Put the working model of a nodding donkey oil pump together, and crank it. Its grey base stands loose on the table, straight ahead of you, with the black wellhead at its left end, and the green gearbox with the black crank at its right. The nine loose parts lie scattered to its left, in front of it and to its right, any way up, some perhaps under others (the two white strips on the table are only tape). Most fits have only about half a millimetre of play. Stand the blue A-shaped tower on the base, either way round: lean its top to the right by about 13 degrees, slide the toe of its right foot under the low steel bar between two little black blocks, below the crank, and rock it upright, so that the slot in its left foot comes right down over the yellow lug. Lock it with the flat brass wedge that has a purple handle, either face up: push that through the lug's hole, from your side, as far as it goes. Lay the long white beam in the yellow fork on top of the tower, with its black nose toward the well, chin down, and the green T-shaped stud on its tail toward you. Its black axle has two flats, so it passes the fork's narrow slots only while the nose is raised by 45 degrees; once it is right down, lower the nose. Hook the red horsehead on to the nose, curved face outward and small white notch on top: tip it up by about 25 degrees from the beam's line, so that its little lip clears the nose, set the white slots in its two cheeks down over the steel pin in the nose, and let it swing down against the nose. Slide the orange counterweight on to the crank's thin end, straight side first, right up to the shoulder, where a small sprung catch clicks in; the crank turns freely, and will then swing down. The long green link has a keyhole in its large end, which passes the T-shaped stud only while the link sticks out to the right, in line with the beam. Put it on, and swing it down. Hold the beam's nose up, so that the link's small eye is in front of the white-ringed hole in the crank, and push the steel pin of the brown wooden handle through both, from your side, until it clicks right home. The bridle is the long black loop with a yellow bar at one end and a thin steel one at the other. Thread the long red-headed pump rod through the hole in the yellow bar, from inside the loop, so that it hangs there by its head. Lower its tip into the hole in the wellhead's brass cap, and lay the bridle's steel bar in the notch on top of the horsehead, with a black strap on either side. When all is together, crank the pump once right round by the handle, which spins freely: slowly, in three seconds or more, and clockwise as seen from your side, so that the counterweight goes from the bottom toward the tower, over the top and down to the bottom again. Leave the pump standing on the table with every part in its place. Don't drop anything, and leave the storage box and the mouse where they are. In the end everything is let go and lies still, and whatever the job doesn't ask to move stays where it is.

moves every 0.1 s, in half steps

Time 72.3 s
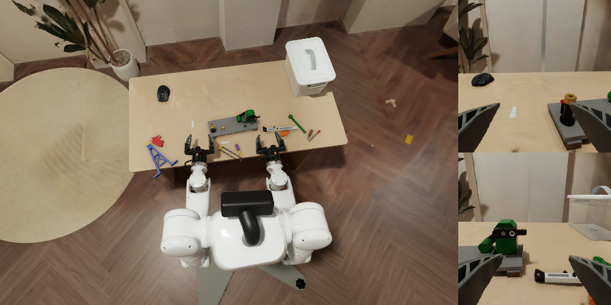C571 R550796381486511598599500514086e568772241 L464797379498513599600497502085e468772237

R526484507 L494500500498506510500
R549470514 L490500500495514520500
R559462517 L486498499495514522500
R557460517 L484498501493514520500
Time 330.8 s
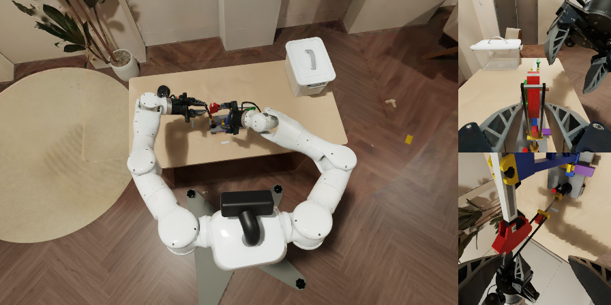C571 R490761387428558539506561421084e602722318 L476763398592537514515500401024e426719313

L514502503500502508490
L512502501500502508490
L512504501500500510490
L512500501500500506490
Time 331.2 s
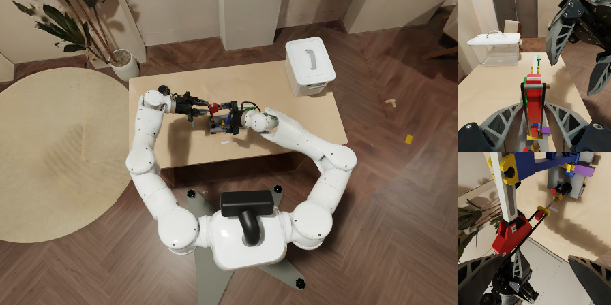C571 R490761387428558539506561421084e602722318 L478763399590542514515500401024e425717313

hold
hold
L506500500500502510490
L512500501497502516490
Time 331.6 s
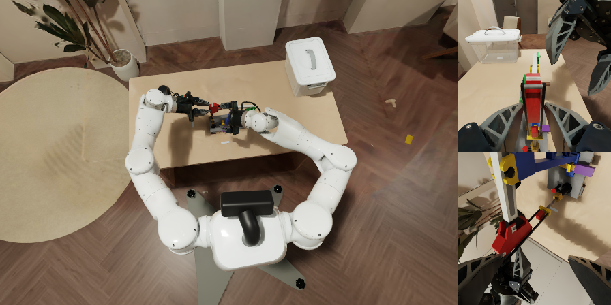C571 R490761387428558539506561421084e602722318 L479764399588546513514500401024e425716313

L512494503499502514490
L510500502499500514490
L510506500497500516490
L506510498500502510490
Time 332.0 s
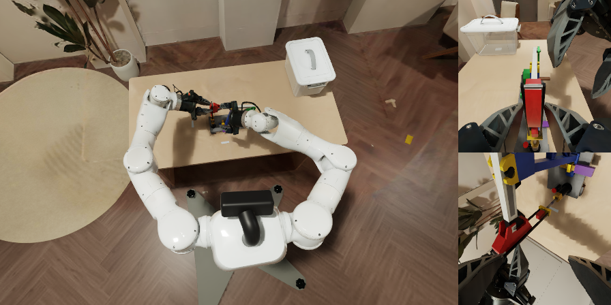C571 R490761387428558539506561421084e602722318 L481764399583554512514500401024e424713314

L502512500
L502514500
L500510500
L500506500
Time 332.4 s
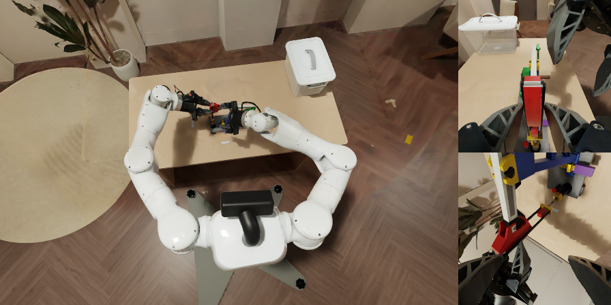C571 R490761387428558539506561421084e602722318 L481766399583555512514501401024e425713314

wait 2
L500502500498500500514
L500502500498500500514
L500502500500500500512
hold
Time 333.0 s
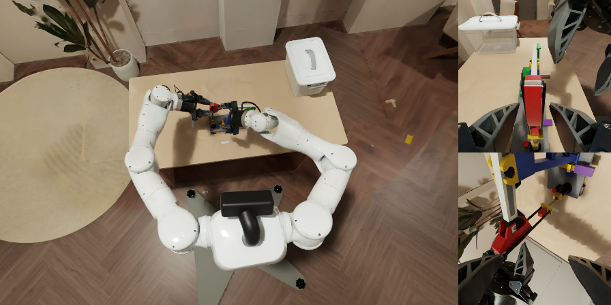C571 R490761387428558539506561421084e602722318 L481766399583555512514500401036e425713314

hold
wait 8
R517514487494510510500 L478486497
R535528472489520520500 L454470494
R548540464485524521500 L442458497
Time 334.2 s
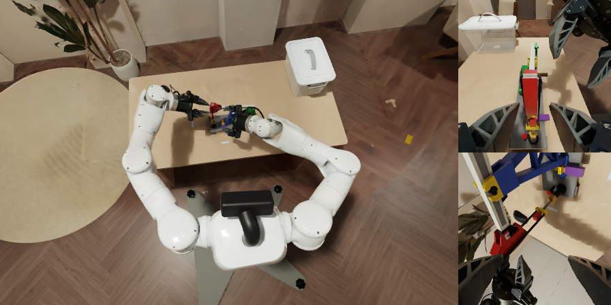C571 R494764384427553543493557418084e607726312 L476763398583555511513500401036e423712313

R544536464485524523500 L442456499
R542532468483524523489 L466472500
R540532468481524521489 L488486503
R537528476483524521484 L502494502
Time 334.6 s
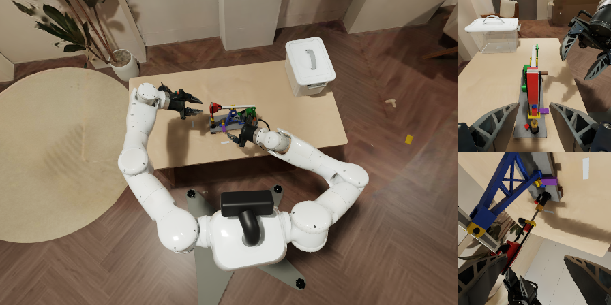C571 R503770378427547550469544415072e615732302 L470759397583555511514500401036e421710312

R537530476483524521490 L502494502
R535530480483524521487 L502494504
R533530484483524519491 L502496504
R531530487483526519487 L502496502
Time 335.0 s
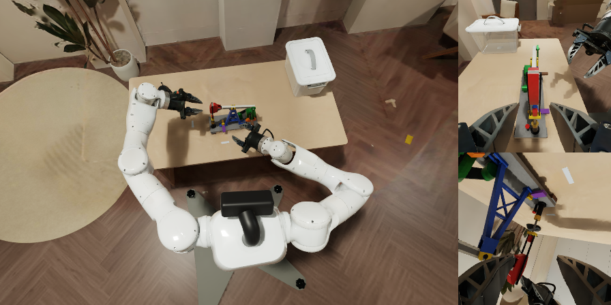C571 R510776375430542558449527419055e619735293 L470759398583555512514500401036e421710312

R528528491483526519491
R526528493483526521489
R528526499485526521493
R528530503485526519492
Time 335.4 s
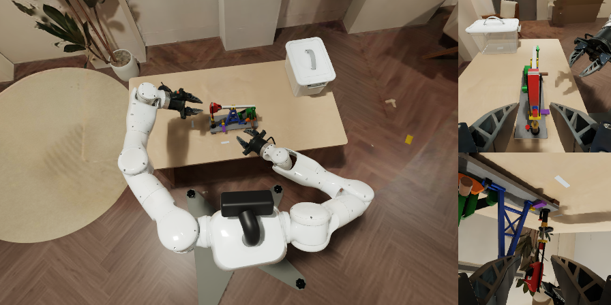C571 R516781374436539566431509428042e620738288 L470759398583555512514500401036e421710312

R528528507487528519494
R526528511489528522494
R524530511489526524500
R527530515491528522500 Le500488502
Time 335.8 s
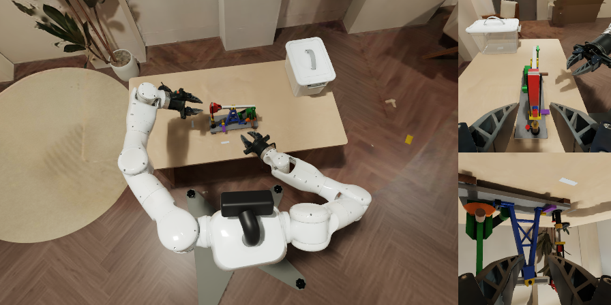C571 R521786377445535576418492443036e619742284 L470758398583554512514500401036e421710312

R527530519493528522500 Le500486502
R523530519493528524500 L496506498
R525530521493528524500
R525530523495528524500
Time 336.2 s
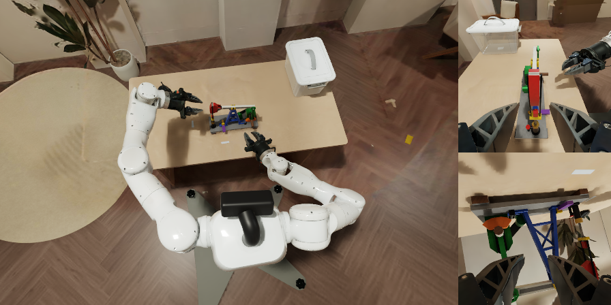C571 R526791381455529584411475462036e615748282 L470758398583555512514500401036e421709312

R527530525495528524500
R523530521495524522500
R521524519497520518500
R517520515499518516500
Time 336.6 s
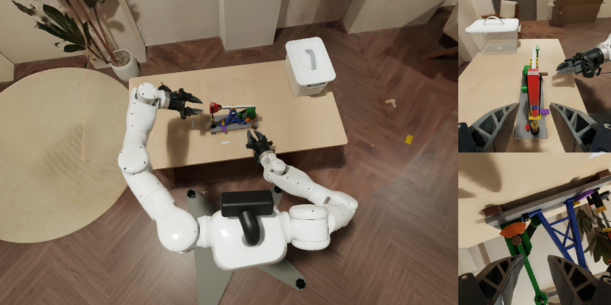C571 R531796385465525590411461477036e611753280 L470759398583555512514500401036e421708312

R510512508500510508500
R508512506498508506500
R510510510498508508500
R510512508500510510500
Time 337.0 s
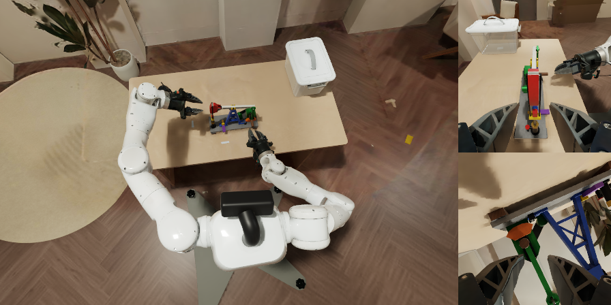C571 R532798387470524592412456483036e609755280 L470758398583555512514500401036e421708312

R510512508500510510500
R508514506498510508500
R510510508500508508500
R506508504500504504500
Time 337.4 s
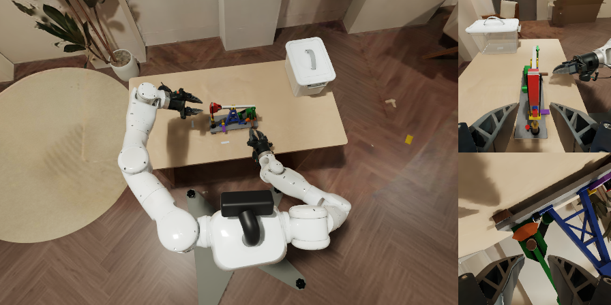C571 R534799389474522594414451488036e606757279 L470758398583555512514500401036e421708312

R502506502
hold
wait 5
R497504516
R495508530
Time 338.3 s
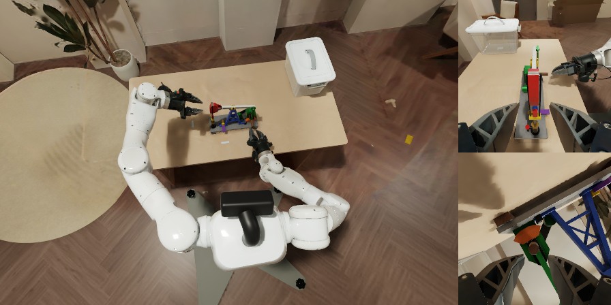C571 R534801390474523594414451488036e606758280 L470758398583555512514500401036e421708312

R494504534
R495504528
R495504522
R497502514
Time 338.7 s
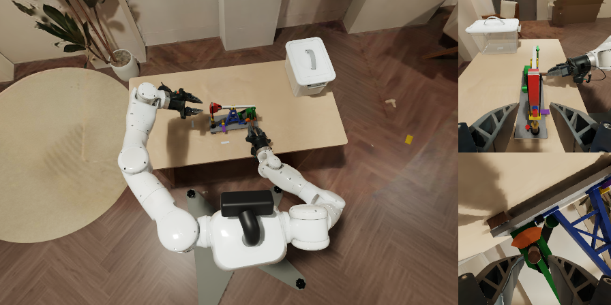C571 R533802395474523594414451488036e602759283 L470758398583555512514500401036e421708312

R497500512
R497500514
R495500516
R497502516
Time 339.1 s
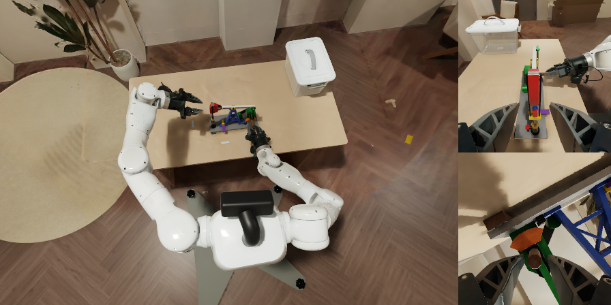C571 R532802398474523594414451488036e600760284 L470758398583555512514500401036e421708312

R497502512
R500500506
hold
R498498502500500502465
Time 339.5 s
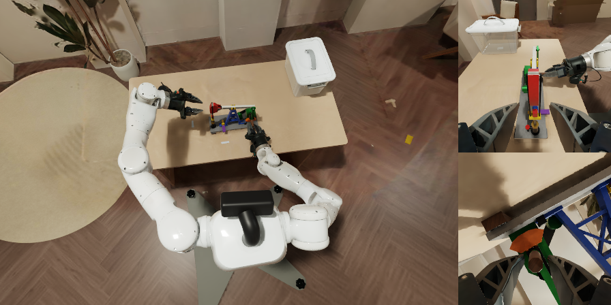C571 R532803399474523594414451488029e600760285 L470758398583555512514500401036e421708312

R498498502500500502465
R500498502500500500479
R500498502500500500488
R500498500500500500488
R500498500500500500488
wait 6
R494498502
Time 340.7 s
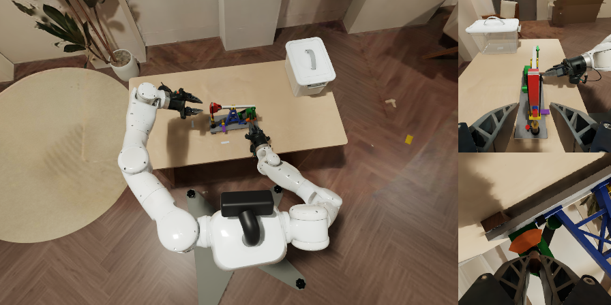C571 R532803399474523594414450489014e600760285 L470758398583555512514500401036e421708312

R490496504
R486494501
R486492501
R484488499
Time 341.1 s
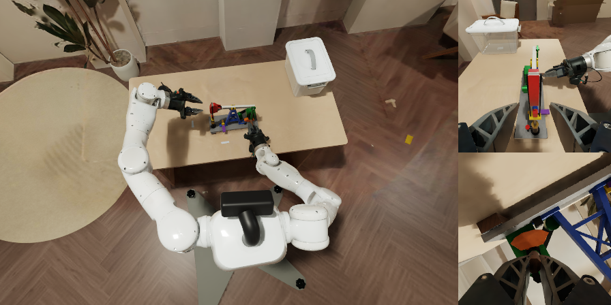C571 R530802399474524594414451489014e599760286 L470758398583555512514500401036e421708312

R484486499
R486484501
R492486502
R494484502
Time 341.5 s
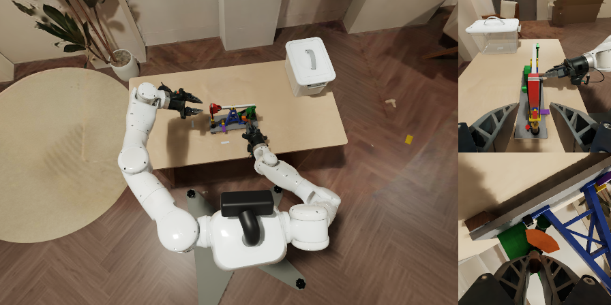C571 R528800399474523594414450489014e599760286 L470758398583555512514500401036e421708312

R496484502
R498484502
R500484502
R504484502
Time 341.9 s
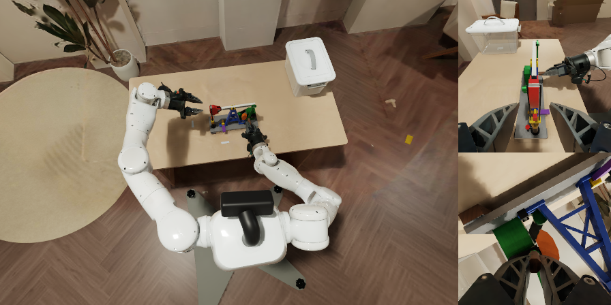C571 R527797399474523594414450488014e599760286 L470758398583555512514500401036e421708312

R504484502
R506486502
R508486504
R510488504
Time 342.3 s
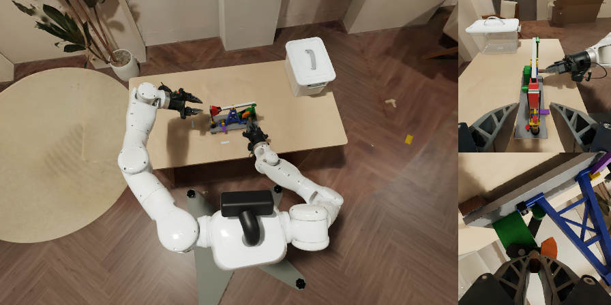C571 R528795399474523594414450488014e601759286 L470758398583555512514500401036e421708312

R512488505
R514490505
R514492505
R516494505
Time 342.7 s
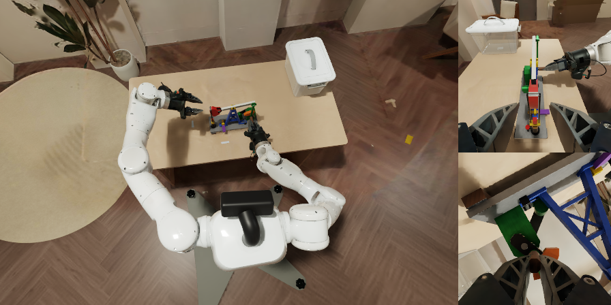C571 R530794399474523594414450488014e602758286 L470758398583555512514500401036e421708312

R516496505
R518498505
R516500505
R518504505
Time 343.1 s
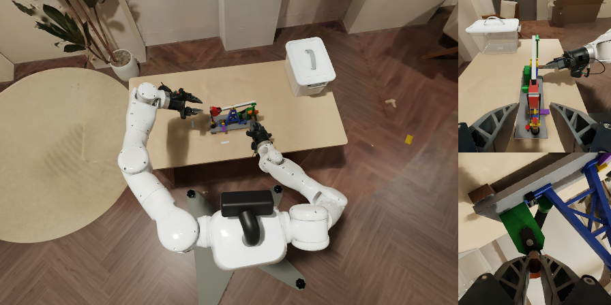C571 R532794399473523594414450488014e603757285 L470758398583555512514500401036e421708312

R516506505
R520508505
R520512503
R518514503
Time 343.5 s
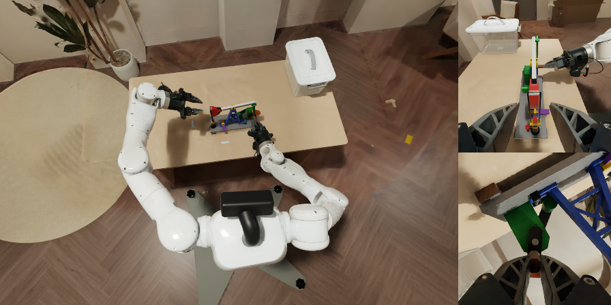C571 R535795400473523594414450487014e604757285 L470758398583555512514500401036e421708312

R514516503
R510518502
R508520500
R504518500
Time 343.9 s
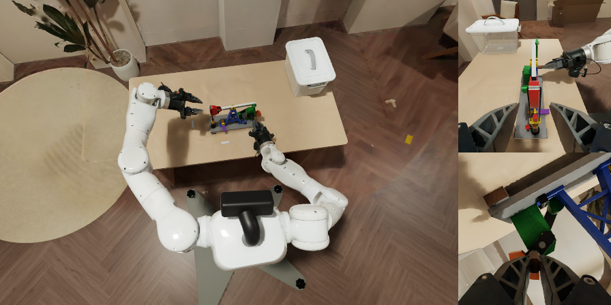C571 R536797400474522594414450488014e604757285 L470758398583555512514500401036e421708312

R500520500
R498520498
R494518498
R492516496
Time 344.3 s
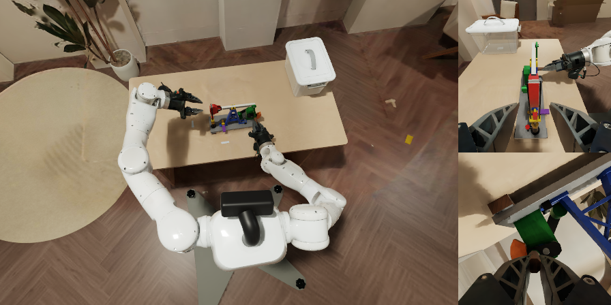C571 R536800400474523594414450488014e602758285 L470758398583555512514500401036e421708312

R490516496
R486514495
R484512495
R482508495
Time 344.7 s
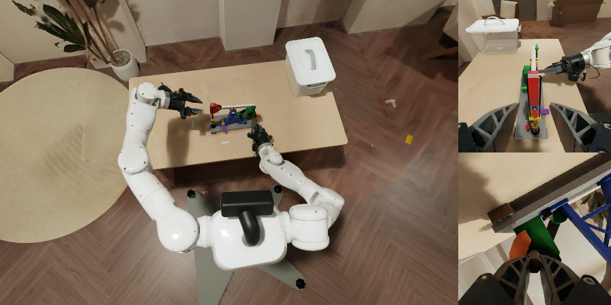C571 R534802400475523594414451489014e601759285 L470758398583555512514500401036e421708312

R482506497
R480502497
R482500497
R486498499
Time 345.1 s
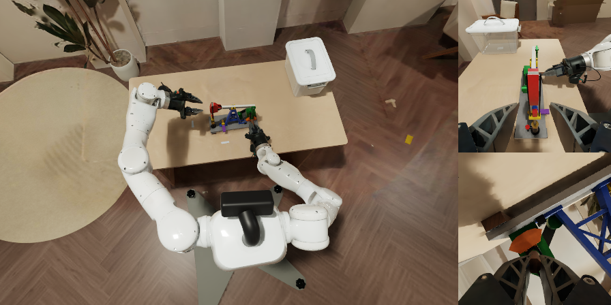C571 R532803399474524594414451489014e600760285 L470758398583555512514500401036e421708312

R492496500
hold
hold
hold
hold
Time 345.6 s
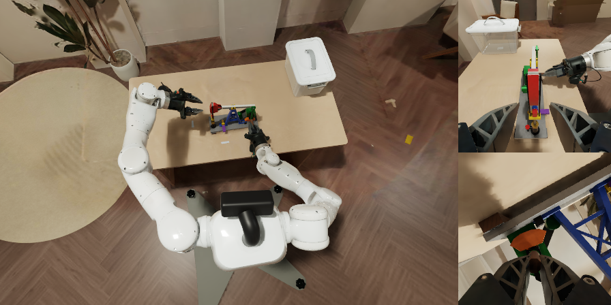C571 R531803399474524594414450489014e599760285 L470758398583555512514500401036e421708312

R498498502502498500520
R498498502502498500520
R502502500500500500516
R504508498
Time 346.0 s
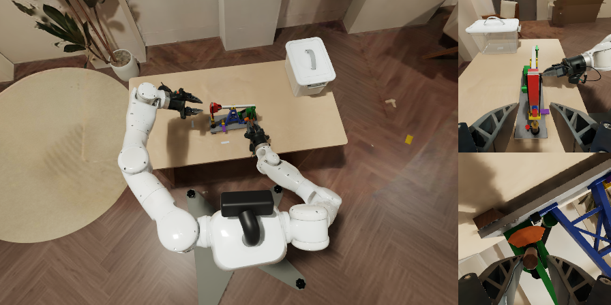C571 R531801400473522594414450487032e599760286 L470758398583555512514500401036e421708312

R502508498
R502506498
hold
hold
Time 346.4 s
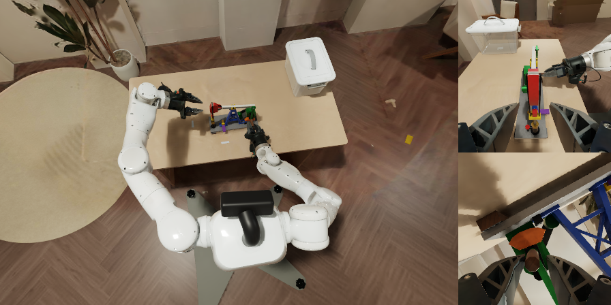C571 R531802400473522594414450488032e600760285 L470758398583555512514500401036e421708312

hold
R505496478
R512490457
R510492466
R507492470
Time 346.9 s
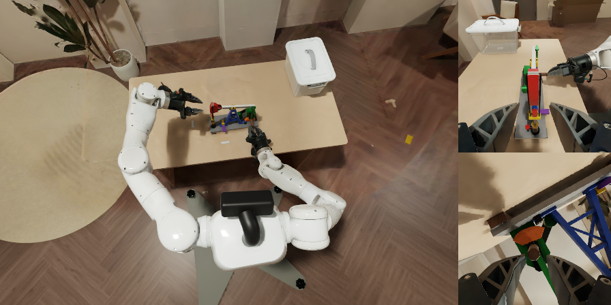C571 R532801394474523594414450488032e603759282 L470758398583555512514500401036e421708312

R507488468
R510492466
R503494480
R505496482
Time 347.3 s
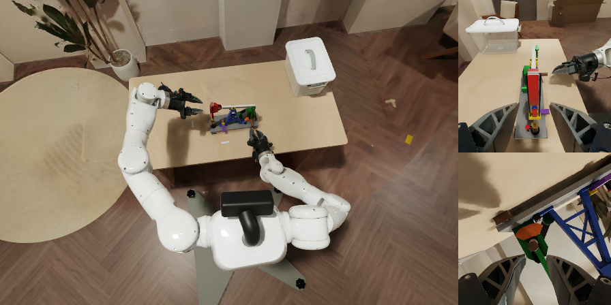C571 R534799389474522594414450488032e606757279 L470758398583555512514500401036e421708312

R505494482
R505496482
R503496484
R503496484
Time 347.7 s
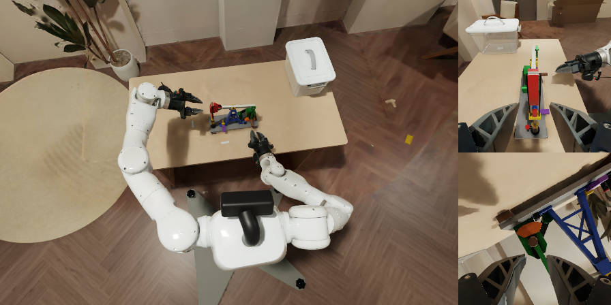C571 R535799386474522594414450488032e608756277 L470758398583555512514500401036e421708312

R503496484
R503496484
R502498490
R500500494
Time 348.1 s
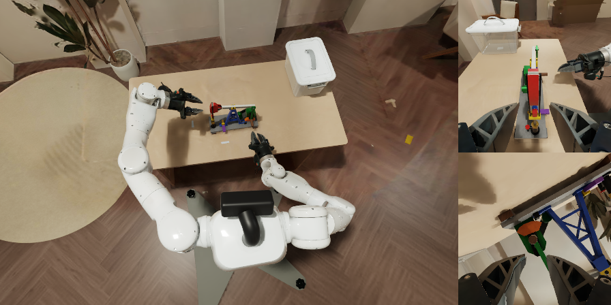C571 R536798383474522594414450488032e610756276 L470758398583555512514500401036e421708312

hold
hold
hold
hold
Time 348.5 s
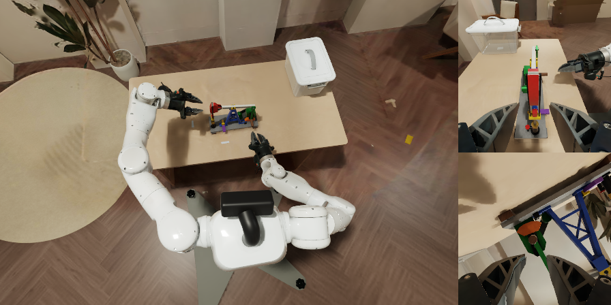C571 R535798383474522594414450488032e610756276 L470758398583555512514500401036e421708312

hold
hold
hold
hold
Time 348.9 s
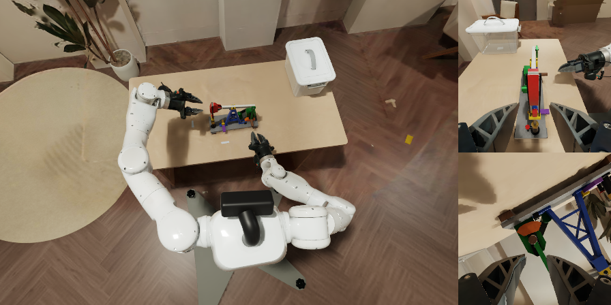C571 R535798383473522594414450488032e610755276 L470758398583555512514500401036e421708312

hold
hold
hold
hold
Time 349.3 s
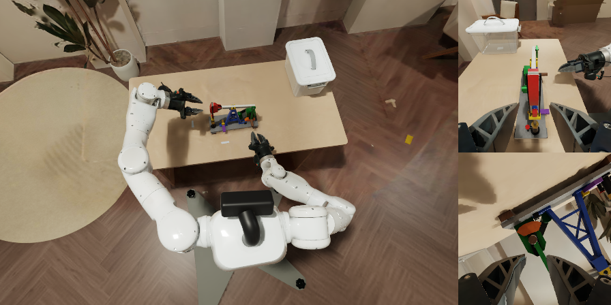C571 R535798383473522594414450488032e610755276 L470758398583555512514500401036e421708312

done
